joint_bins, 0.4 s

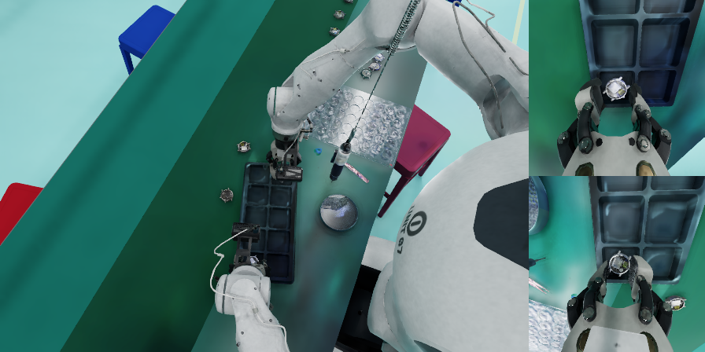R joints 4 -55 -53 -72 -59 -36 -14, 379 -216 25, -14 38 -91, 93 36 0, 35. L joints 64 -66 -41 -90 64 -27 -57, 351 60 27, 14 -38 -91, -94 -35 0, 44. Camera 258 186 962, 16 -37 -92, -91 -41 0

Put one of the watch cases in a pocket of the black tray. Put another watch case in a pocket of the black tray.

127 128 129 128 130 130 130 106 128 128 128 129 129 129 130 125
